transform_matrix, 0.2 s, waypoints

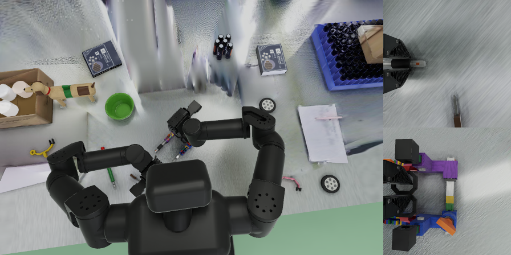R 363 0 57, 1 2 -100, -68 -73 -2, 18. L 172 117 18, 0 0 -100, 69 72 0, 17. Camera 43 -41 1224, 30 -1 -96, -4 -100 -1
right matrix: 0.729 -0.684 0.014 0.363 -0.684 -0.729 0.018 0.000 -0.002 -0.023 -1.000 0.057; gripper: 0.018
left matrix: -0.720 0.694 0.004 0.172 0.694 0.720 -0.002 0.117 -0.004 0.001 -1.000 0.018; gripper: 0.017

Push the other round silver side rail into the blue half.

right matrix: 0.727 -0.687 0.012 0.363 -0.687 -0.726 0.015 0.001 -0.002 -0.019 -1.000 0.057; gripper: 0.000
left matrix: -0.719 0.695 0.005 0.170 0.695 0.719 -0.008 0.117 -0.009 -0.002 -1.000 0.018; gripper: 0.000
